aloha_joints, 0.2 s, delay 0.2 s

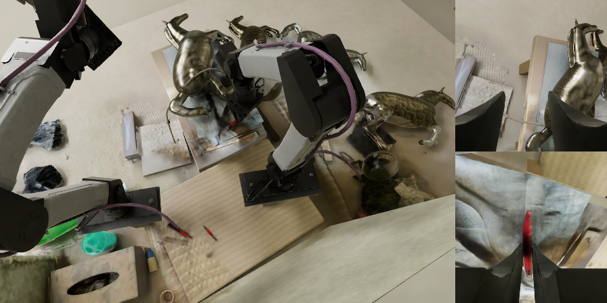R joints 19 89 47 -48 11 78, 220 -150 261, 7 -17 -98, -85 -52 3, 10. L joints -15 67 62 -29 -18 -39, 347 171 481, 84 10 -54, 35 -85 39, 47. Camera -165 -44 946, 37 -6 -93, -16 -99 0
[-0.260, 1.169, 1.079, -0.510, -0.308, -0.688, 0.54, 0.339, 1.551, 0.828, -0.837, 0.191, 1.363, 0.11]

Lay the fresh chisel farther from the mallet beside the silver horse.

[-0.260, 1.169, 1.079, -0.510, -0.308, -0.688, 0.55, 0.341, 1.542, 0.819, -0.848, 0.185, 1.364, 0.30]
